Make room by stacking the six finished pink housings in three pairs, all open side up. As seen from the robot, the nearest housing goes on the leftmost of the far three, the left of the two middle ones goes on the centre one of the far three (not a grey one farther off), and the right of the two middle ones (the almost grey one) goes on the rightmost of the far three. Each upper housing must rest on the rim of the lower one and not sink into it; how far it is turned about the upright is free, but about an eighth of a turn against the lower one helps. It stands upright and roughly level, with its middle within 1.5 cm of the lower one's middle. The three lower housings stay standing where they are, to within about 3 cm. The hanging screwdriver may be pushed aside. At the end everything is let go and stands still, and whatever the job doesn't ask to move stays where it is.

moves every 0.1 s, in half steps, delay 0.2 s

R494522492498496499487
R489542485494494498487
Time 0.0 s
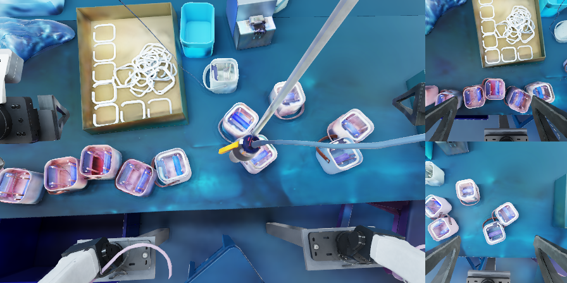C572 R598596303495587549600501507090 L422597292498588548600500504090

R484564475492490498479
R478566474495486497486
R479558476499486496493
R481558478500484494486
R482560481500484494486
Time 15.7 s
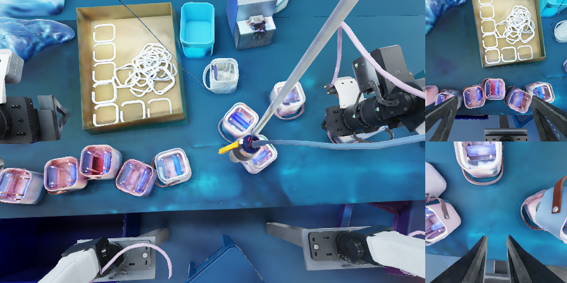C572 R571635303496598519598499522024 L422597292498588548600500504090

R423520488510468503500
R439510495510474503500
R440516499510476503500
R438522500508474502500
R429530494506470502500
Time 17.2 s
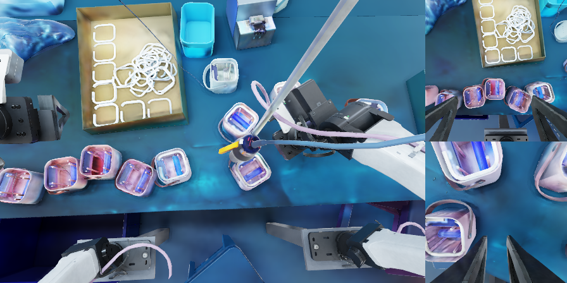C572 R546648297488597519583500556024 L422597292498588548600500504090

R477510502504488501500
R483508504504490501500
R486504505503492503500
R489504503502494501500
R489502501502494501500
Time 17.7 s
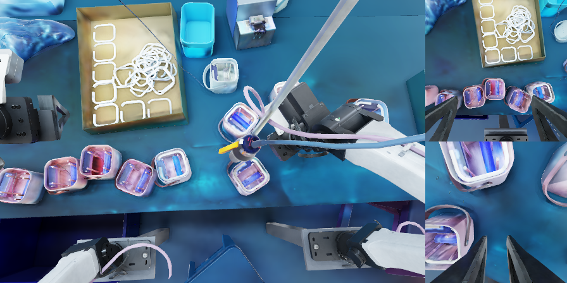C572 R544649297486597519581500559024 L422597292498588548600500504090

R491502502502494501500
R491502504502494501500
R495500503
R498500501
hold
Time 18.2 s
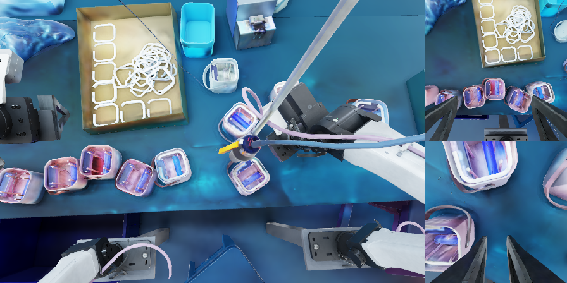C572 R543650297486597519580499560024 L422597292498588548600500504090

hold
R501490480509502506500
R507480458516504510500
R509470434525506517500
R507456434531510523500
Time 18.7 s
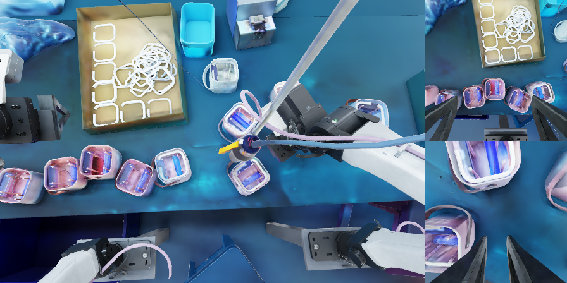C572 R543650292484596521578500563024 L422597292498588548600500504090

R504460452529514522500
R495476466529516522500
R488490476526518519500
R487498480526518519500
R484498498524520519500
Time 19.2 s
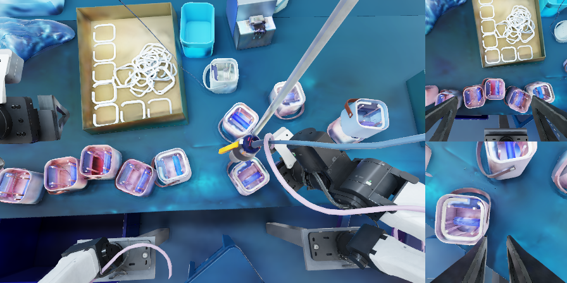C572 R542646279473590534577499563024 L422597292498588548600500504090

R484496514524520519500
R484496523520518518500
R484496523519516515500
R484494521519514515500
R485496519519514515500
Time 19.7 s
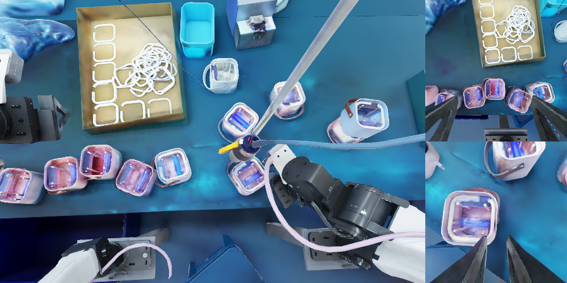C572 R539650276468584544580498560024 L422597292498588548600500504090

R487498519517514515500
R491494518513512512500
R493490519512512511500
R495488517508510508500
R498492514507510506500
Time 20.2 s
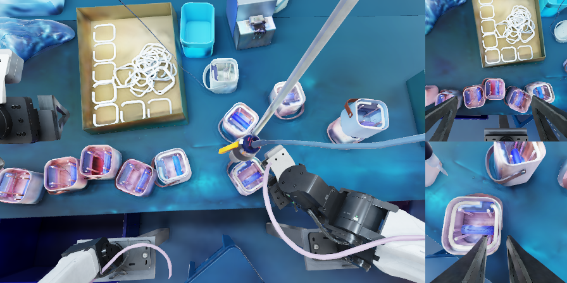C572 R537651277465580549581499559024 L422597292498588548600500504090

R501492513505508503500
R501492511505508503500
R502494509505508503500
R502496507503506503500
R501498504
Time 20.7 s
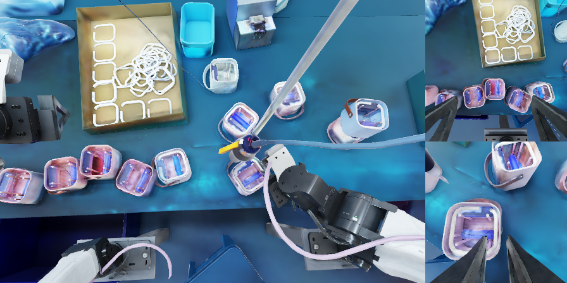C572 R537650278466578552583499556024 L422597292498588548600500504090

hold
hold
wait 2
R497512510
R494522517
R491530518
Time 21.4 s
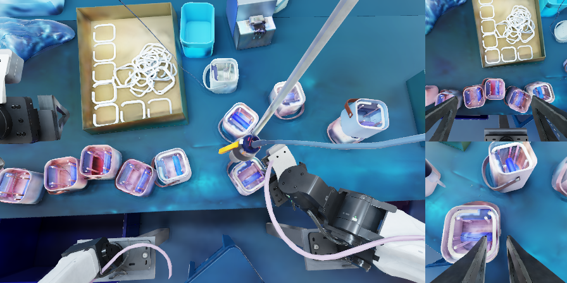C572 R537650279466577553584499555024 L422597292498588548600500504090

R492522514
R489516512499494502500
R485514509501494502500
R488518507500494500500
R490520506498492499500
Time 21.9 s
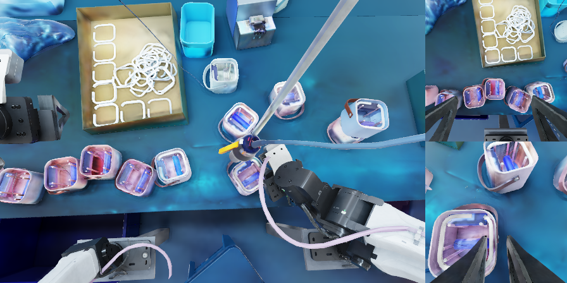C572 R536654282467577554585499553024 L422597292498588548600500504090

R490518508500494500500
R490518508500494500500
R490516506498494499500
R493510502498494499500
R494506500498494499500
